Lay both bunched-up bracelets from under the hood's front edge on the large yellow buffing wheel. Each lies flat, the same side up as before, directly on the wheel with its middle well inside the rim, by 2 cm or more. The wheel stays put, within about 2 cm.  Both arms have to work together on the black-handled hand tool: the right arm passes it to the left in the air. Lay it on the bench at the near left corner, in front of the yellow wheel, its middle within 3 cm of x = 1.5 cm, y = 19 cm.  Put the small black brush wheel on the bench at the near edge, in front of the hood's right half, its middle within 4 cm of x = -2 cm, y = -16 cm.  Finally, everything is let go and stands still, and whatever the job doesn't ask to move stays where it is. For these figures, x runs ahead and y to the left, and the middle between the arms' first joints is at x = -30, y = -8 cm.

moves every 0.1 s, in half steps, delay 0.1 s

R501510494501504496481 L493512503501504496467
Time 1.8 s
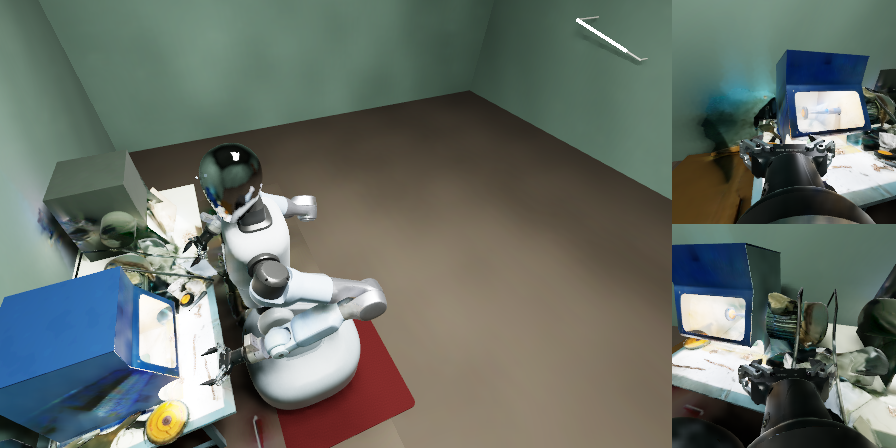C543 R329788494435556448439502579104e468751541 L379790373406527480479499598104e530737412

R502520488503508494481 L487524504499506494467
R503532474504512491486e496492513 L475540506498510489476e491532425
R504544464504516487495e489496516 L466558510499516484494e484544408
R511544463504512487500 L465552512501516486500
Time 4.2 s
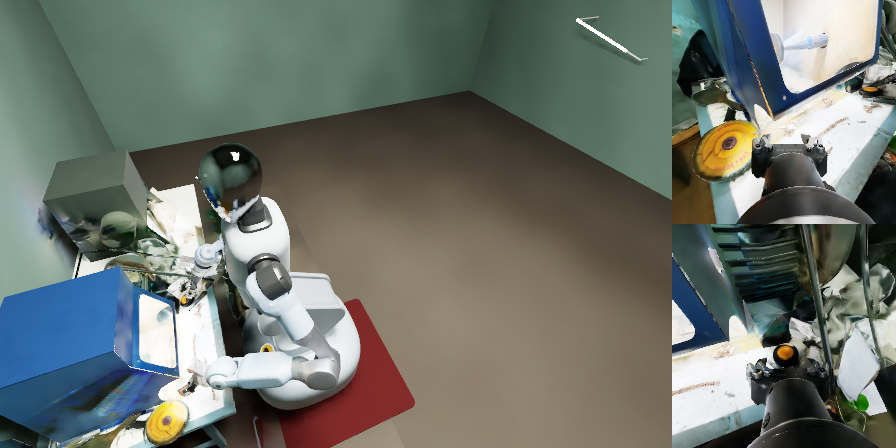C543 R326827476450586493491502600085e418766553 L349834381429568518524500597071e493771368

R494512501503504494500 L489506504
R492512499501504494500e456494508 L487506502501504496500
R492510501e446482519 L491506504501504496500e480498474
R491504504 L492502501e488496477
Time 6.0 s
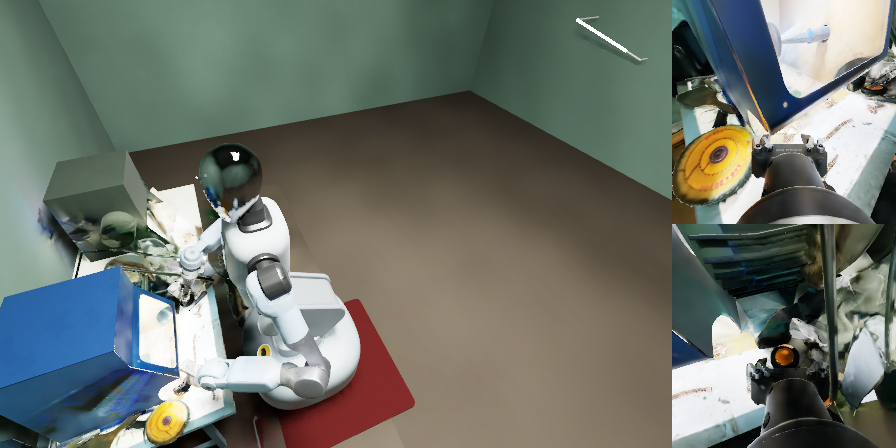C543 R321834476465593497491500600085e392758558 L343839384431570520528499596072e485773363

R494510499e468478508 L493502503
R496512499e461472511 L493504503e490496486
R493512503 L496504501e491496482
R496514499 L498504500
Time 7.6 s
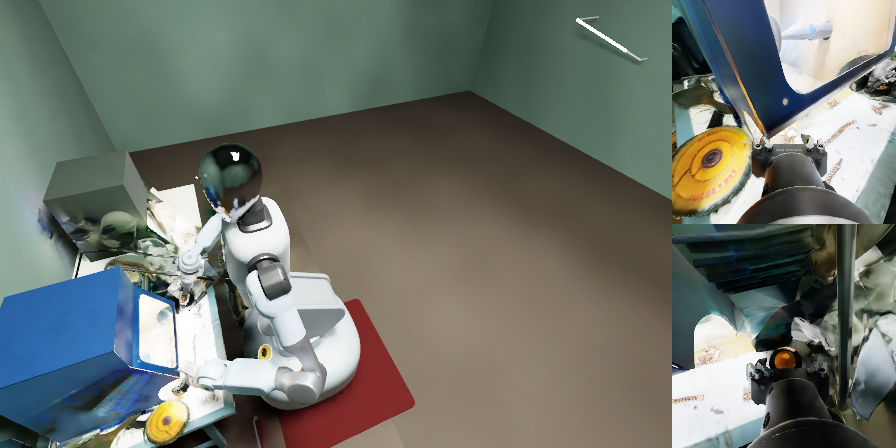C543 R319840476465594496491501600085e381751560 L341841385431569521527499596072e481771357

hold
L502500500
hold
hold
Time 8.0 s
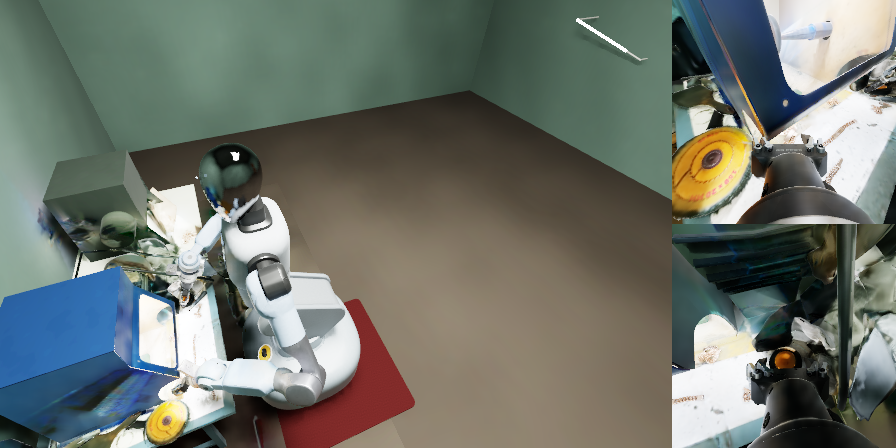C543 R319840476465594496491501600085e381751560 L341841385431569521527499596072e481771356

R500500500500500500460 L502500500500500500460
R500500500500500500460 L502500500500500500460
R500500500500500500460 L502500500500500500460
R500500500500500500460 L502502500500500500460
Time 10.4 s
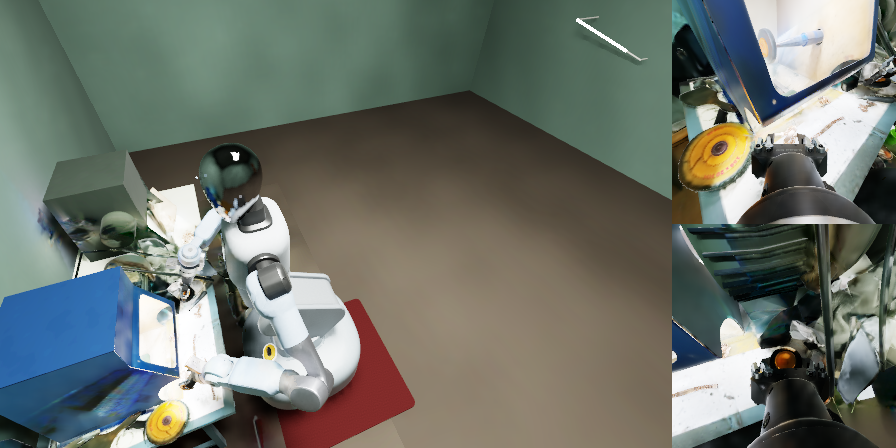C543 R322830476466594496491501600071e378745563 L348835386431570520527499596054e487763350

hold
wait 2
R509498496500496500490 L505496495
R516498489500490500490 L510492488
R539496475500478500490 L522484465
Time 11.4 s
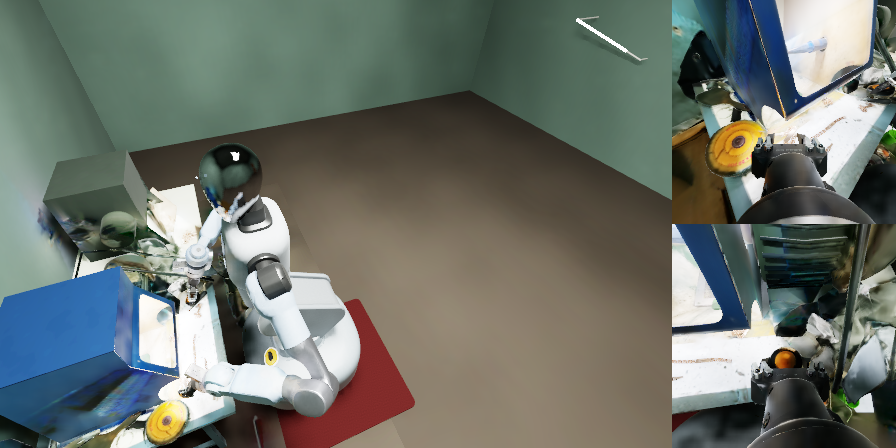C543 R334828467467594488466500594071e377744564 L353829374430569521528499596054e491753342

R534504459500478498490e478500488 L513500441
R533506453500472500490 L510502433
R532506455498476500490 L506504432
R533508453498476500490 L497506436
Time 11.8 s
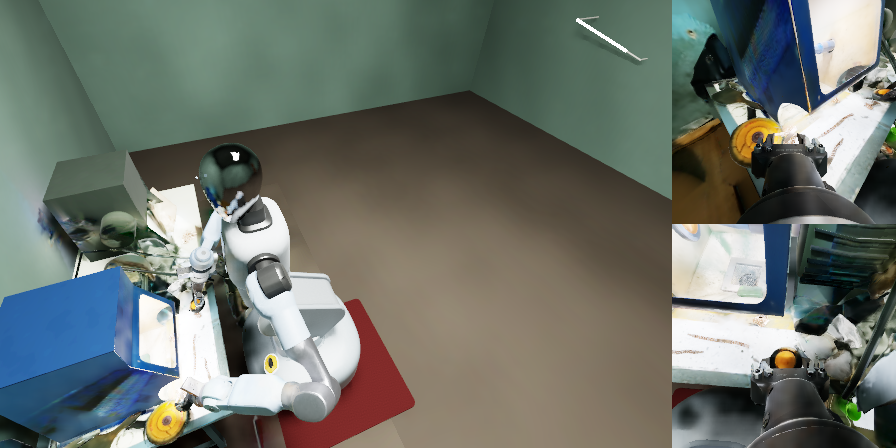C543 R341829459470594483451500587071e374745561 L354828362430569521528499596054e491747337

R537510444500468500490e468512472 L487504435
R530508459500478498490e463498477 L486502445
R525508462500478500490 L472504452
R532510449500472500490 L457508456
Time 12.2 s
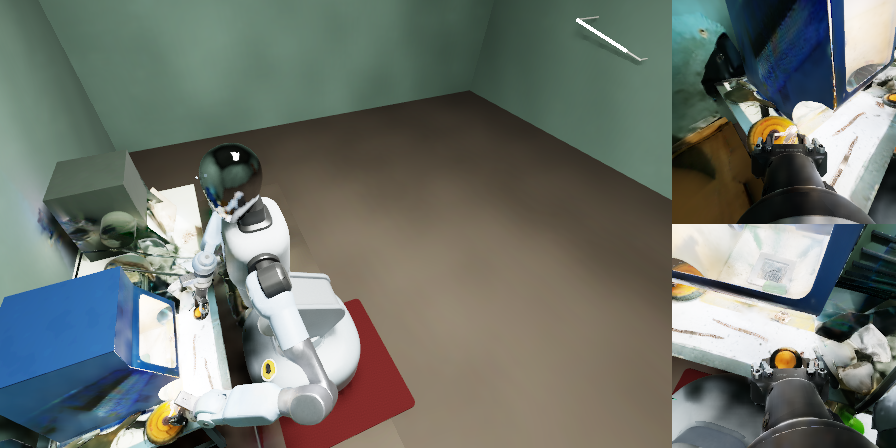C543 R346830450473594478437501578071e370747557 L351829354431569521528499596054e489746335

R530510459500478498490 L462506461
R520512467500484500490e464498473 L467510470
R517518471502484500490e458492472 L468516476
R517516473502484500490 L470514476
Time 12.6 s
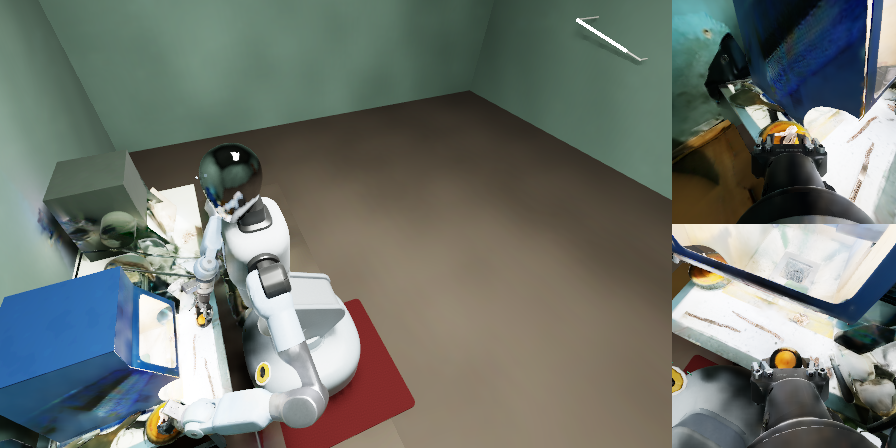C543 R352832442477594474426501567071e365749552 L344830348431569521528499596054e483750334

R509510483500492500490 L481510482
R508516491500496500490e476490486 L490512488
R505520493e469486482 L493516493e487498494
R503520494 L493516493e487498494
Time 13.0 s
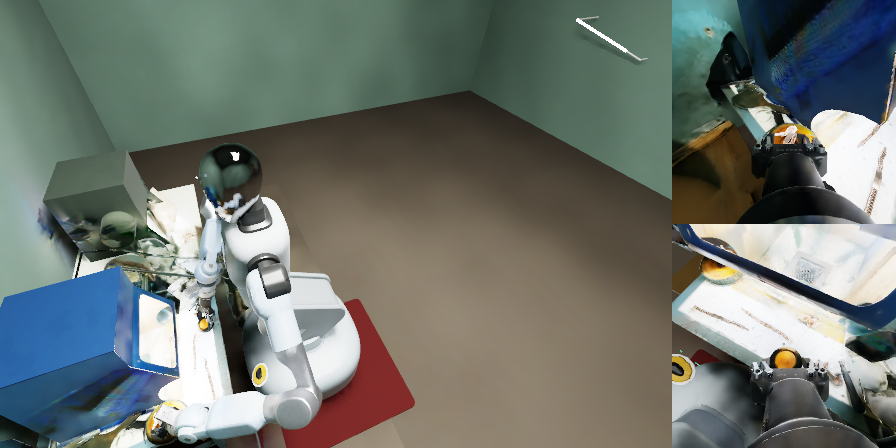C543 R355835439479594472422501563071e361748548 L339832345430569521528499596054e479753335

R503516494 L496512491
R505514495e476488486 L496510491
R505512497e470482484 L497510495
R500510498 L498510498
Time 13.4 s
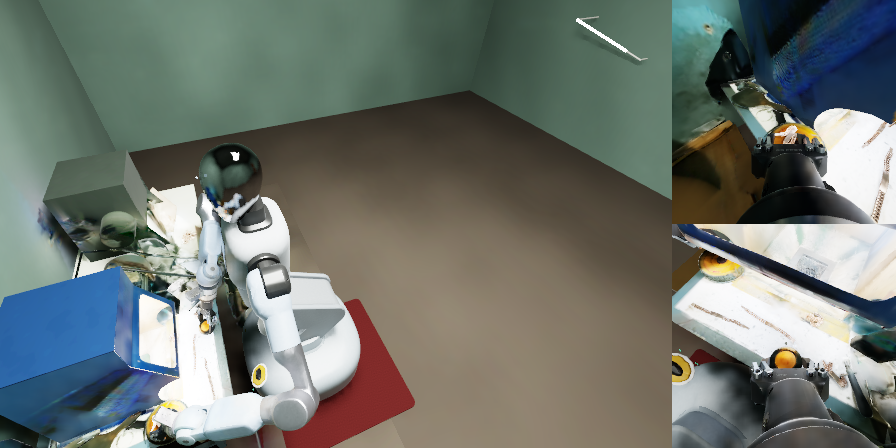C543 R356837438479594472422501563071e357747546 L338834344431569520527499596054e477753334

R501512496 L500510498
R503512496 L500510498
R502508498e481488491 L500506498
R502506500e481486493 L502504498
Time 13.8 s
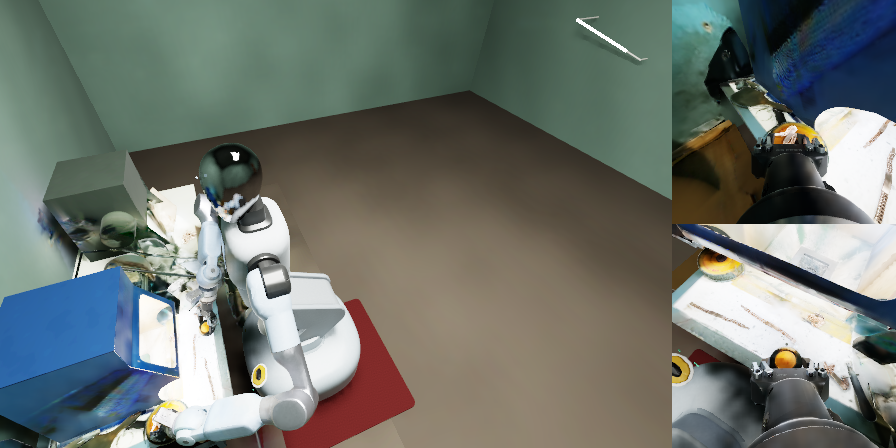C543 R356839437479594473422501563071e355746544 L338835344431569520527499596054e476754334

L502504498
L502504498
L502504498
hold
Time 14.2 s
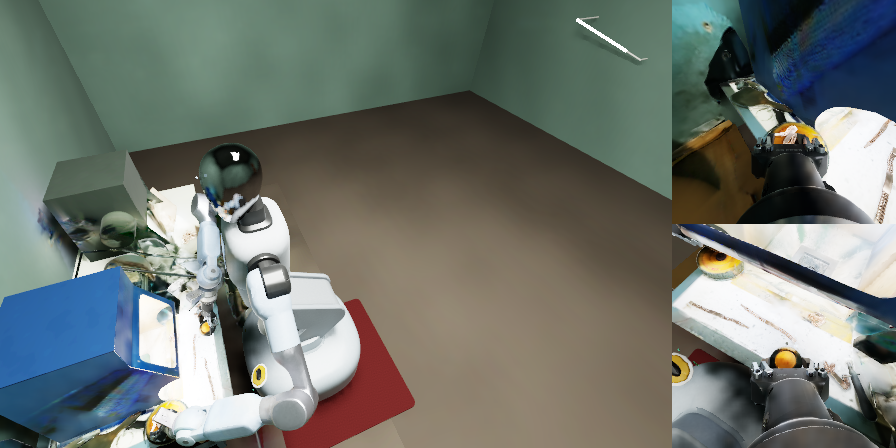C543 R356839437479594473422501562071e353744543 L338835344431569520527499596054e476754334

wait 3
R500500500500498500514 L500500500500500500514
R500500500500498500514 L500500500500500500514
R500500502500500500511 L500500500500500500512
hold
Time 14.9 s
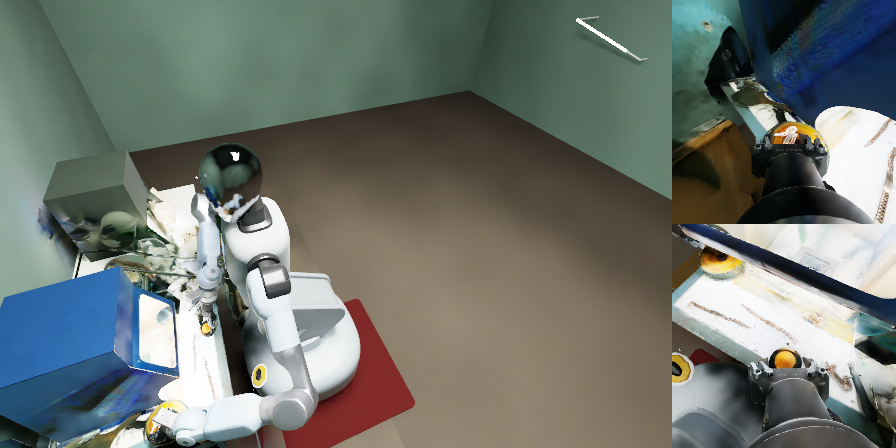C543 R356839437479594472422501562082e353744543 L338835344431569520527499596066e476754334

hold
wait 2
R500496500 L504492499
R502494500 L509486497
R504484503 L528474505
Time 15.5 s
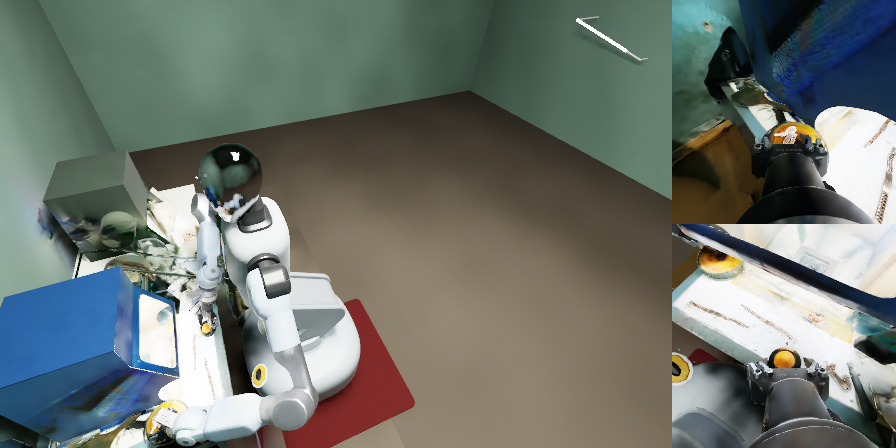C543 R356839437479594472422501562083e352744543 L338835344431569520527499596066e477753334

R502476502e480476496 L544466514500502500500
R500470500e476470496 L558476529
R500470502 L562486538502502502500
R504472503 L564494542
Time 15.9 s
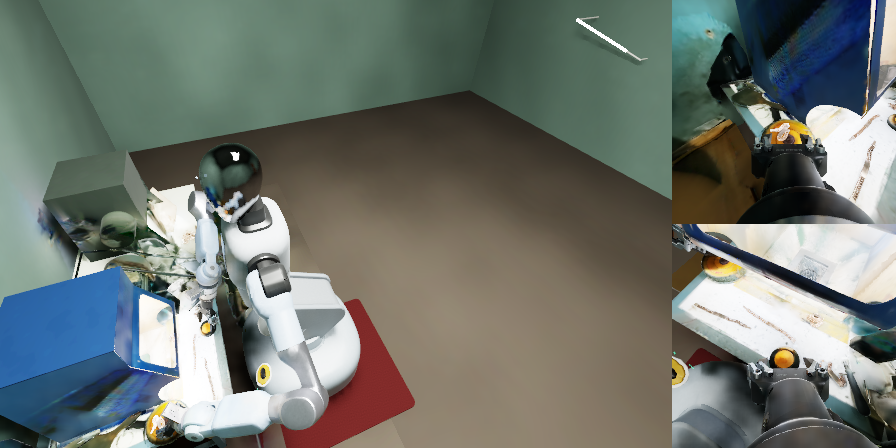C543 R356834438479594472422501562083e350740544 L349829348430568521528499596066e485745332

R503474507 L559496545500504500500
R498474512500498502500e488468510 L556494551500506502500
R496476513e486464510 L550496548
R496482520500496500500 L528500558
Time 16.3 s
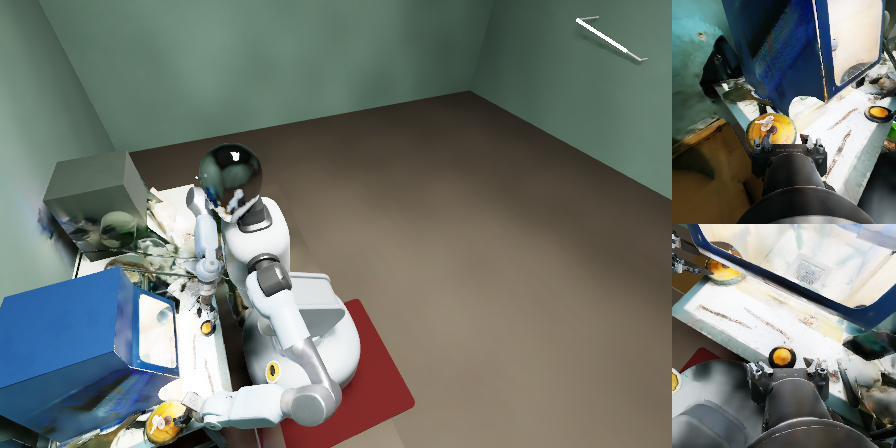C543 R356830440479594473421500562083e349736546 L358829356430568523530499595066e492739332

R497486528498496500500 L506500570502504500500
R493490529500496500500 L498498569504504503500
R496494534500496500500 L489500563
R491496537498494502500 L480500567500502502500
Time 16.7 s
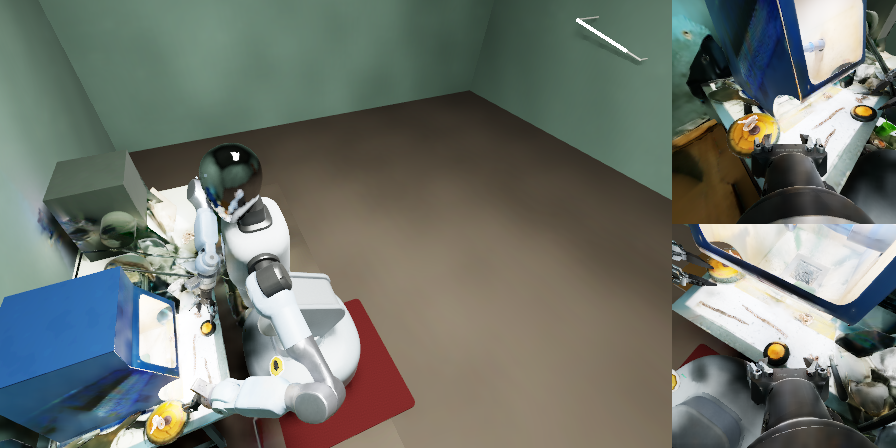C543 R355828445479594472420500560083e351730551 L360830368430567524532499595066e494741334

R492500545e514452535 L474498577502504502500
R495498526e499466514 L482498545
R492496523500496500500 L482496545502502502500
R492498531498494500500 L478500555500502502500
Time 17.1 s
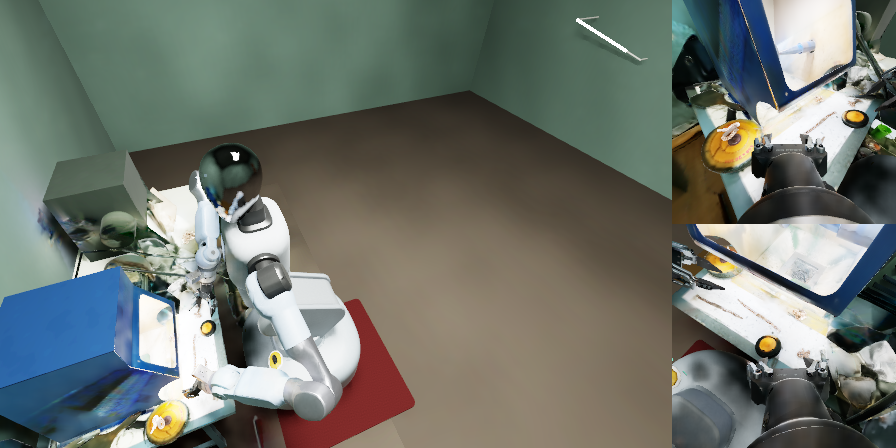C543 R353828452480593470418501557083e353722557 L357830379430567526533499594066e492749339

R488500547500496500500 L474500575502504502500
R495500528 L484498544
R493498525500498502500 L484498544
R494498533500494502500 L478500555500502502500
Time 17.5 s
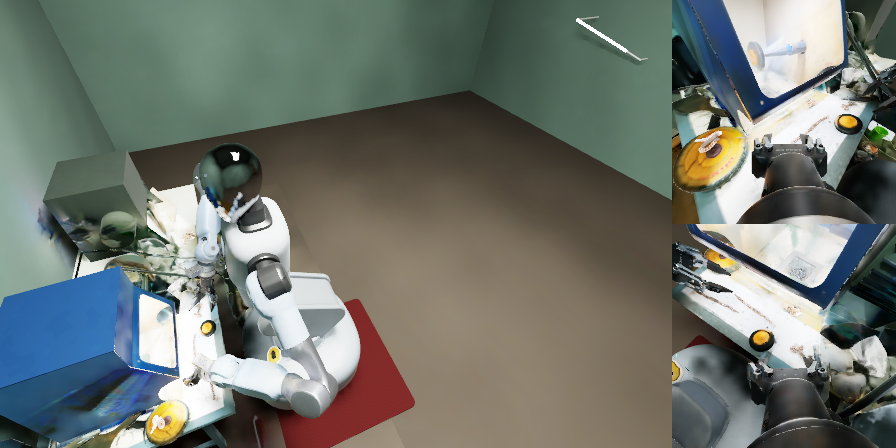C543 R351828459481593469416501555083e358716563 L353831390430566527535499594066e489756343

R491500547 L474498577504504503500
R493500525 L484498542
R493500527500496500500 L484500542
R490500535498494500500 L478504553498502502500
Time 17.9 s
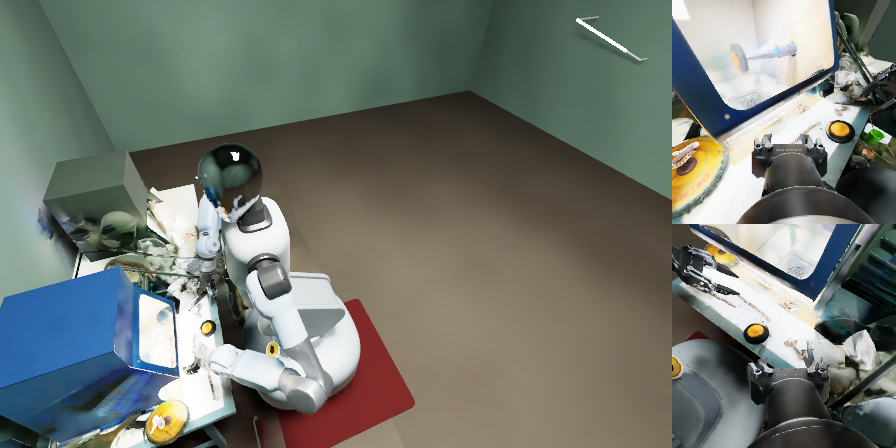C543 R350827466482593468414501551083e364711569 L349831402430565528536499593066e485764349

R483502550500496500500 L475502573
R491502529 L487502540
R489504526 L485502540502502502500e476516508
R488504530500496500500 L479504551e467522512
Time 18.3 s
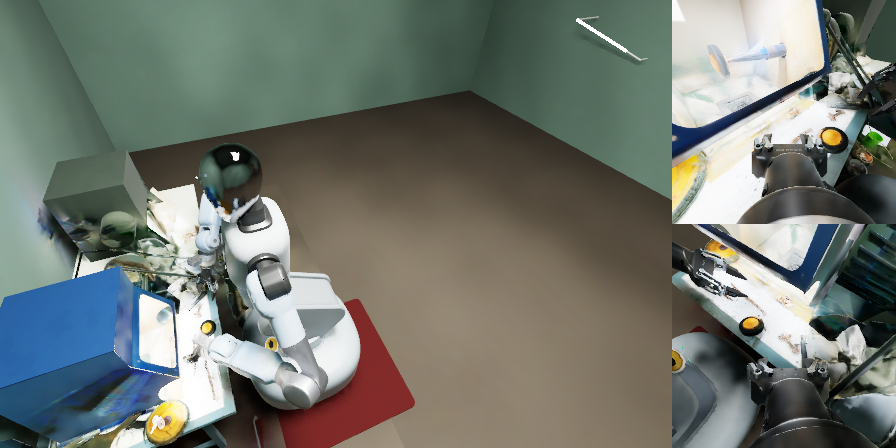C543 R348828473482593467413501550083e369707572 L346832412429564530538499593066e481769354

R482506542500496502500 L475504571502504502500
R487504526 L486502544
R485508526500498500500 L474508530
R483510525500496500500 L460510531498502500500
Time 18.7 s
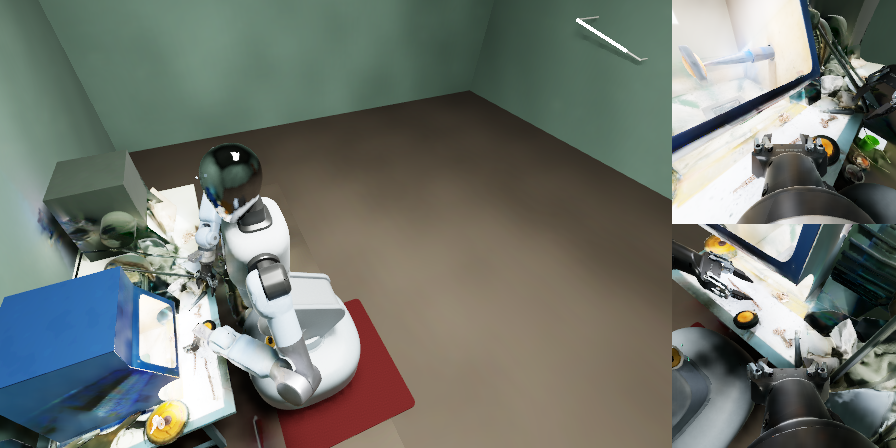C543 R346829479484593466411501546083e374703575 L341833423429563531539499592066e474774357

R478510533502498502500 L461506538e453520514
R484508520 L465508516
R487508514500498500500 L466510506500502502500
R490506508 L467508500
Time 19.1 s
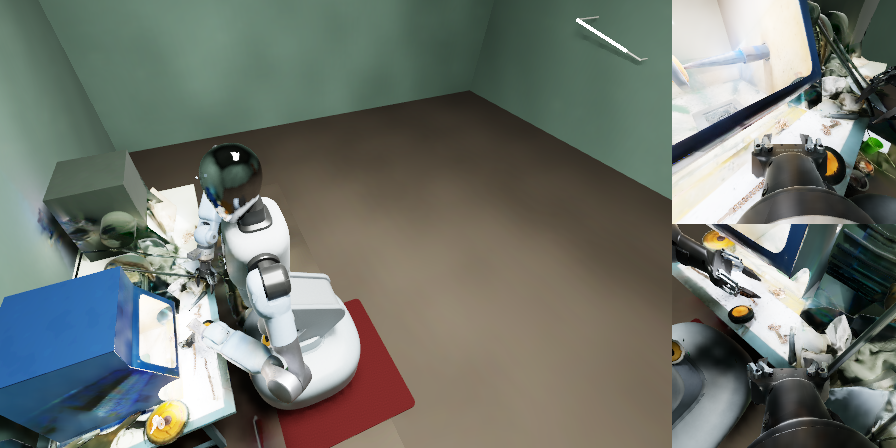C543 R343830483483593466411500545083e375702575 L334834429429563533541499591066e467777360

R490506508 L474508499
R493504505 L478504500e472498489
R493504505 L484504501e473496483
R496502501 L489502496
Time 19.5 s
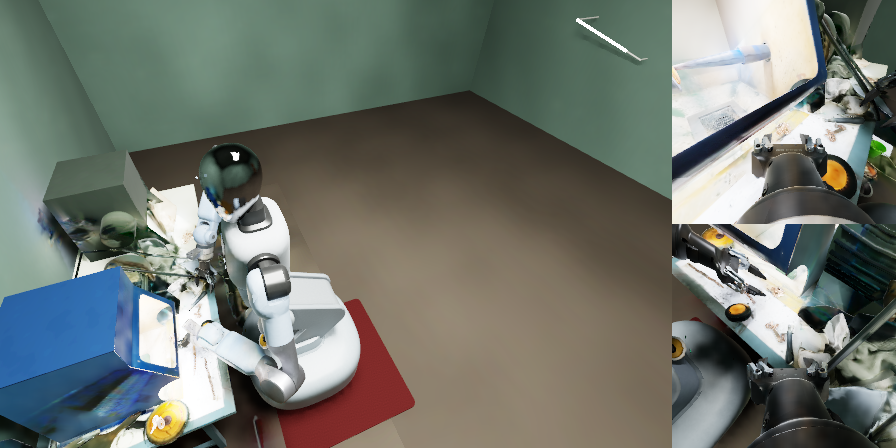C543 R342831485484593466410500544083e375702575 L329835430429562533541498591066e462778360

R496502501500498500500 L491502496
R496502501 L489504496500502500500
R493502503 L486504498
R496502501 L486502498
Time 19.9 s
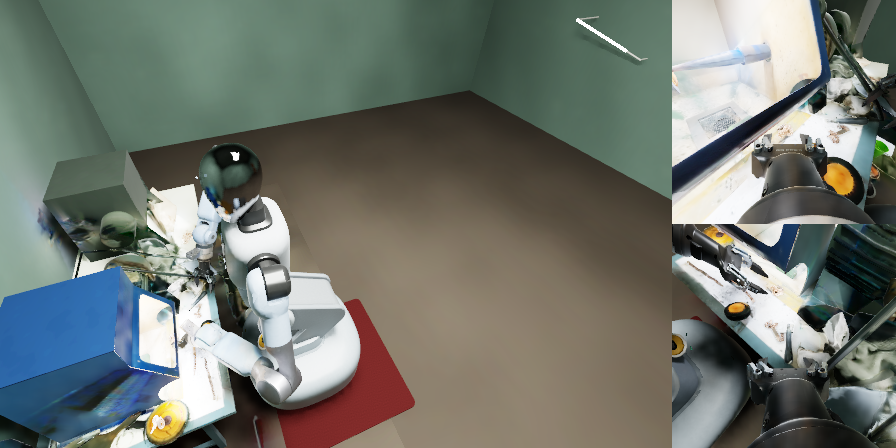C543 R342832485484593466410501544083e375702575 L327836429429562533542499591066e459778359

L492500501e486496489
Le490494488
L499500496
L501502496
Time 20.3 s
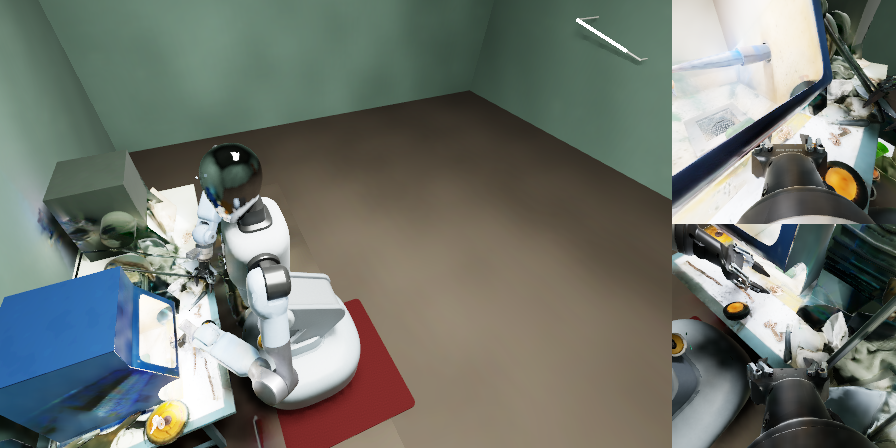C543 R341832486484593466410500544083e375702575 L326835430429562534543499590066e456777358

L501502496
L501502496
hold
hold
hold
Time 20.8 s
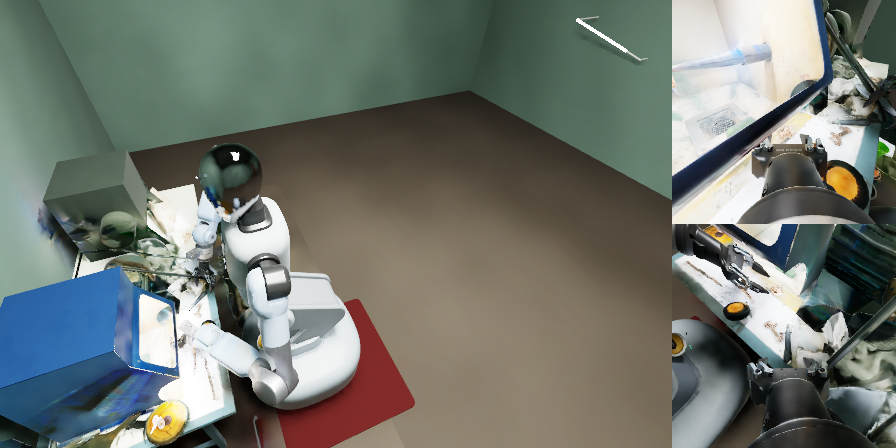C543 R341832485484593466410500544083e375702575 L326836429429562534542499591066e456777358

hold
R496502497500500500460 L496502501500498500496
R493506495502502498460 L493504503500494500500
R491508492502502498464 L493504507500494500500
R489506492504502501483 L496506509500494500500
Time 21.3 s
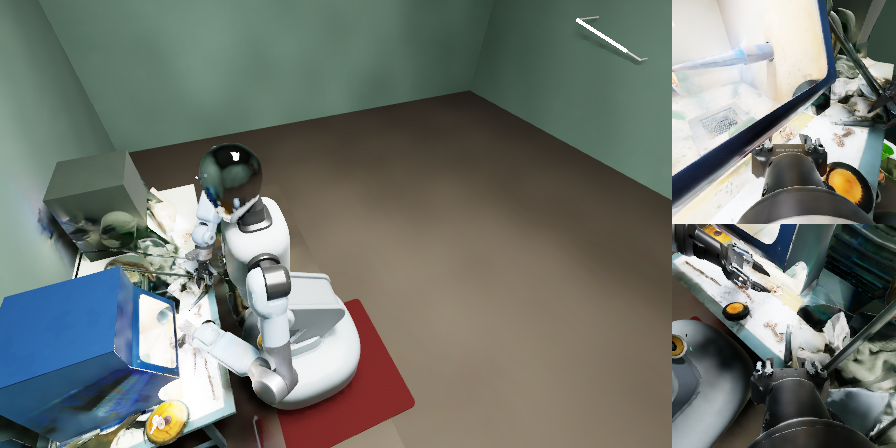C543 R341833484485593467410501544049e373703575 L325836429428562532540499592063e456778359

R489506496504504499493 L497508508e489502502
R489504492 L496508509500494500500e488500500
R487506496504502501500 L493504507
R489506496504502499500 L492504509502496500500
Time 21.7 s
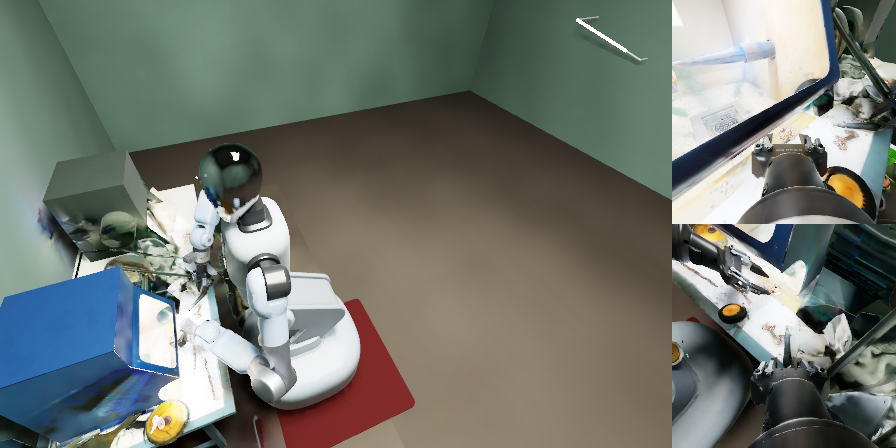C543 R339835483485594470411501546037e370706573 L324838430427562528536500593063e455779361

R489506492504502499500 L491504506502494500500
R487506494 L493504507500494500500
R493508495 L497506508
R494510499 L497506506e485496493
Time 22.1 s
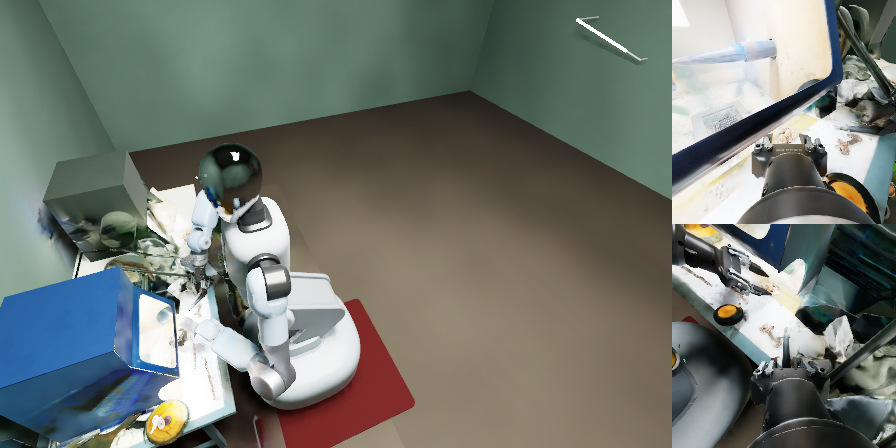C543 R338836482485595471411500547037e367708571 L322838431426562526533500595063e453780362

R496512499 L497508504e484494487
R500514500 L494504501
R502514502 L496506501
R502514502 L495506503
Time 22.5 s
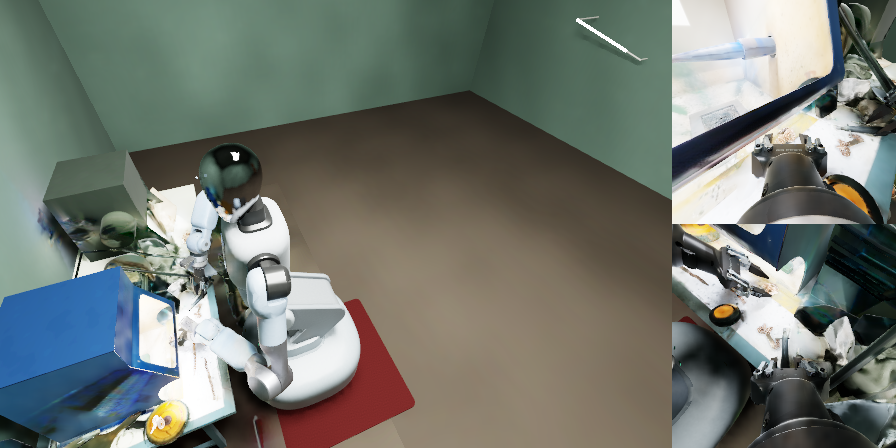C543 R336838481485595471412500547037e366709570 L321839431426562526532500595063e451779361

R500512500 L495504505
R502508502 L497502506e487496492
R502504502e491494494 L499504506e486494489
R502502502e491492494 L500506500
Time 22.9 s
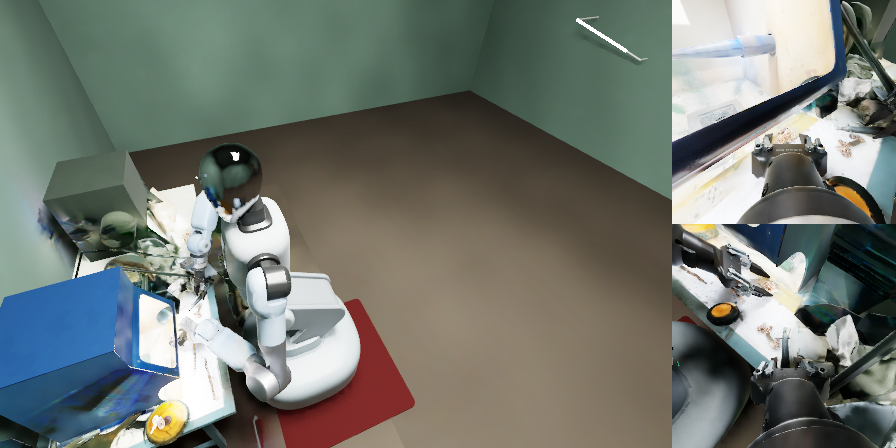C543 R337840481485595471412500547037e365710569 L321840432426562526532499595063e450779361

L500508500
L500508500
L500500500
L500500500
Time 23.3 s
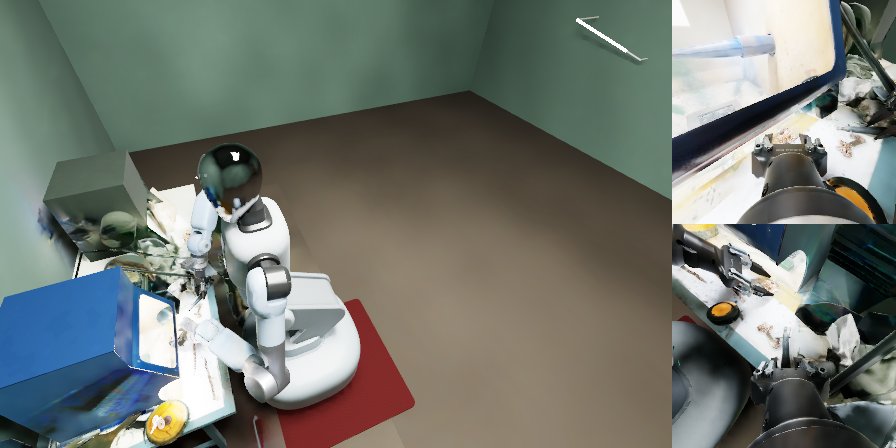C543 R337840481485595471412500547037e364709569 L320841432425561526532499595063e449779360

L502500502
L502500502
hold
R500500498500500500464 L502500500502500500460
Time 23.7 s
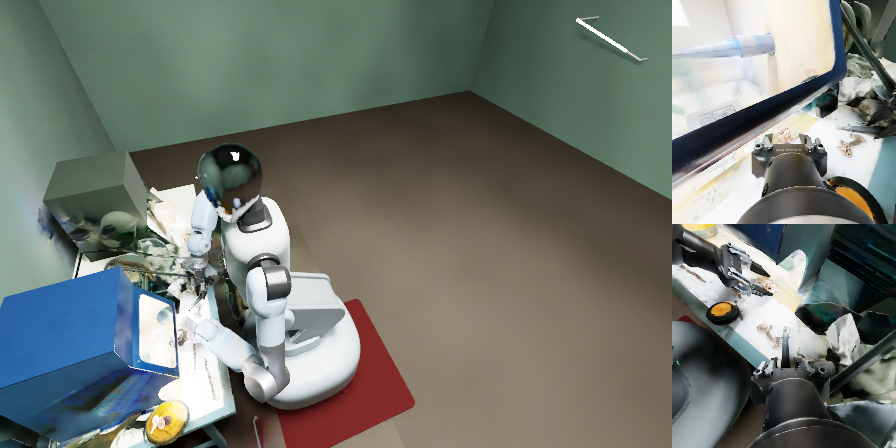C543 R337840481485595472412500547037e364709569 L320841432425561526533500595063e449779360

R500500498500500500464 L502500500502500500460
R500500498500500500475 L500500502500500500460
R500500500500500500479 L500500500500500500460
R500500500500500500479 L502500500500500500460
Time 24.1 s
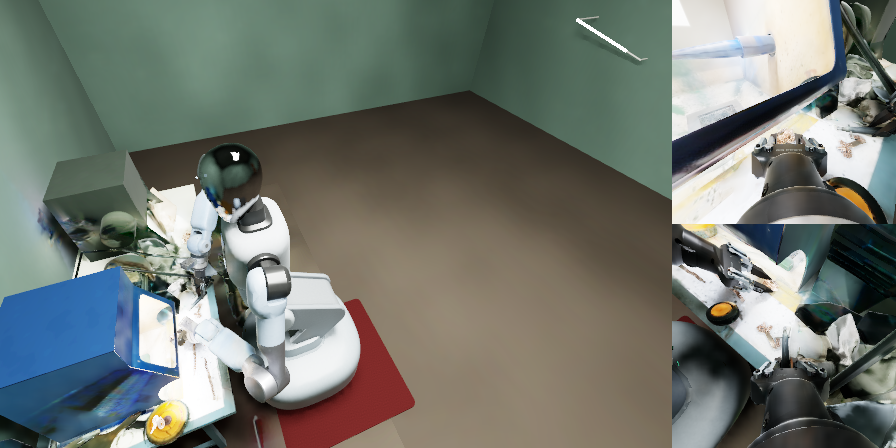C543 R337840481485595472412500547022e364709569 L320840432425561526532499595042e449779360

R500500500500500500479 L502500500500500500460
R502490500 L504494503
R502480502 L506486501
R506464499 L518474501
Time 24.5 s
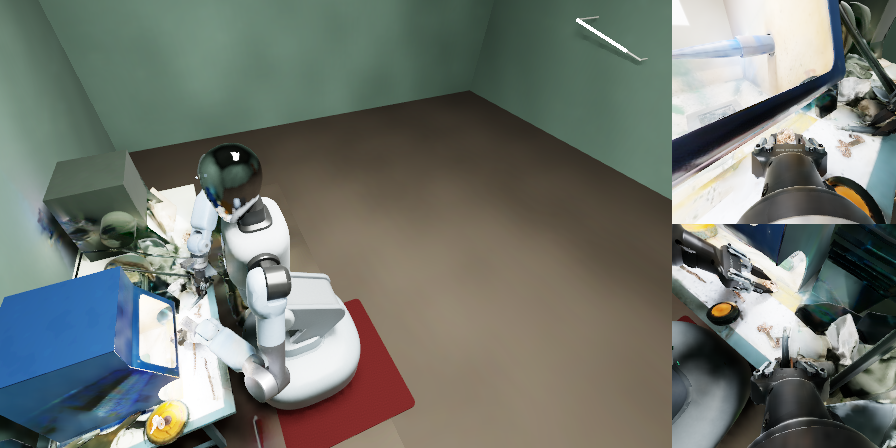C543 R337838481485595472412500547022e365708569 L321840432426562526533499595042e450779360

R511452496 L530466503
R511462494 L525474507
R507478493 L513484504e501490482
R505486497 L508490499e493490481
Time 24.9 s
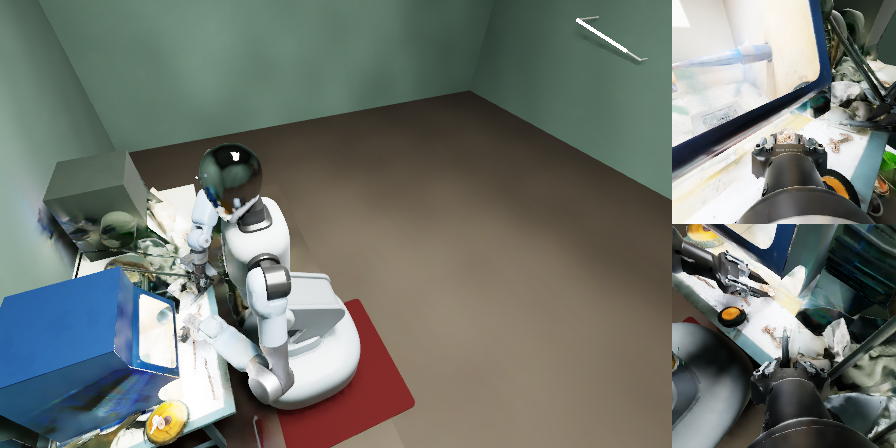C543 R339832481485595472412500547022e368705572 L326836433426562526532499595042e453778359

R503486496 L506488501
R504486499 L506486503
R503488496 L504490503
R500494498 L502496502
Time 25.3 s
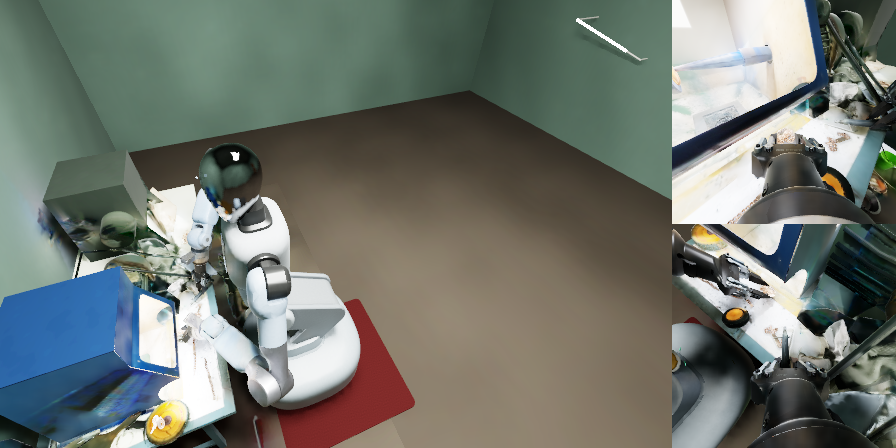C543 R340830481485595472412500547022e369705572 L327834433425561526532500595042e453777356

R498496500 Le494496491
Le494494491
L496494499
L496494497
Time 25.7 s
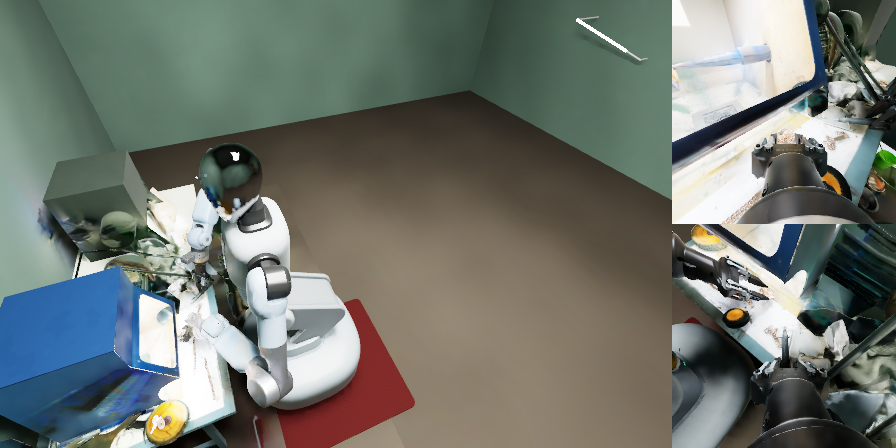C543 R340830481485595472412500547022e370704573 L328835433426562526532499595042e452776355

L498496500
hold
hold
hold
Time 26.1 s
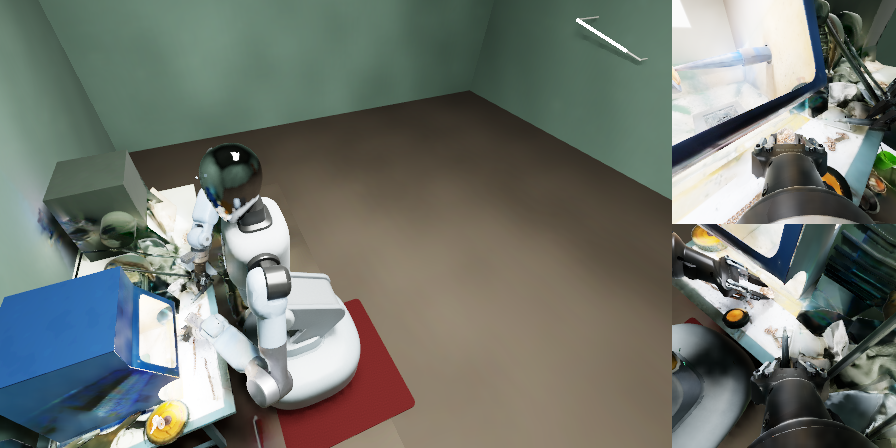C543 R340829481485595472412500547022e370704573 L327834433425561526532499595042e452776355

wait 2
R505496493500496500490 L510498492
R511492486500492500490 L518496481
R521482473498484500490 L535494464
R531474463498480500490 L547492454
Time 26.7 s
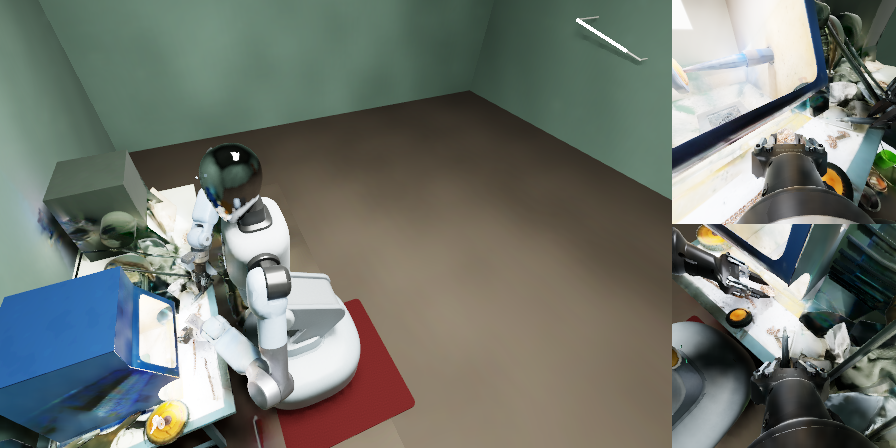C543 R342828479487595471409500541022e369704572 L331833429425561526532500595042e455773351

R528476467500482500490 L542494459
R527478460500480500490 L534494455
R528476456498478500490 L534494445
R531476453498478500490 L534498435
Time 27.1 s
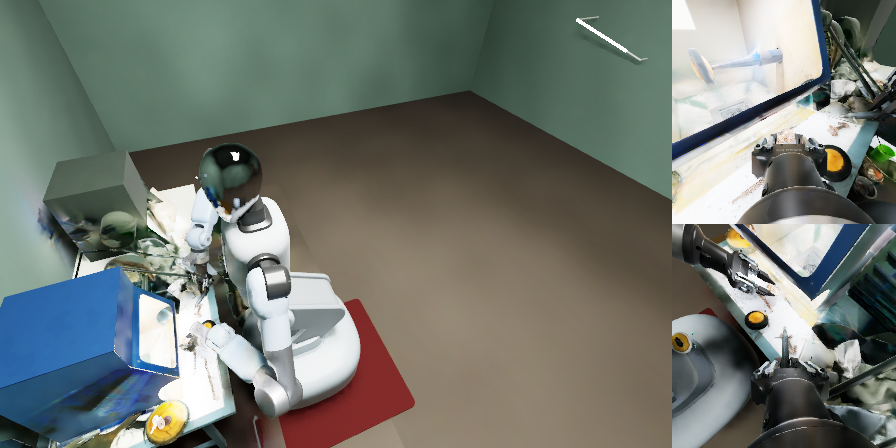C543 R347824472491595470405500530022e367705571 L337832420425561526532500595042e462768344

R527484452500478500490 L529498438
R526490448500476500490 L528496436
R519492449500476500490 L527498432
R519496449500478500490 L527498432
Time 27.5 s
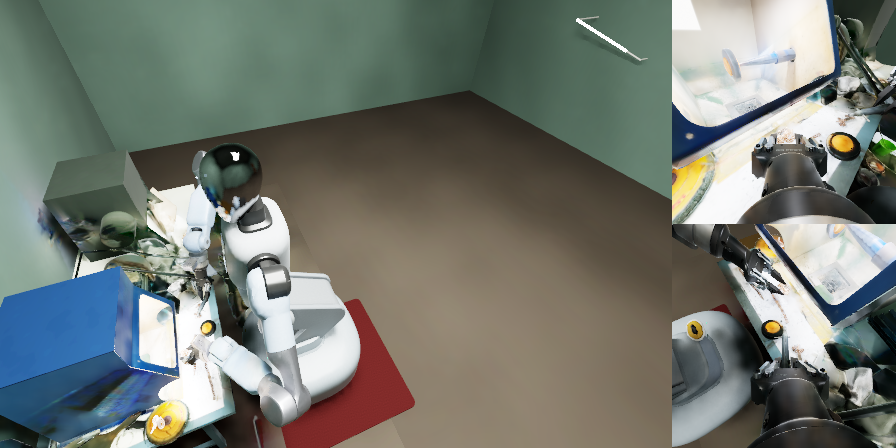C543 R353820462496595468401500513022e358704565 L343831406425561526532500595042e469758336

R519498449500478500490 L528498434
R517500450500478500490 L528498434
R515500448502478500490 L528500434
R515502448502478500490e439484424 L527500432
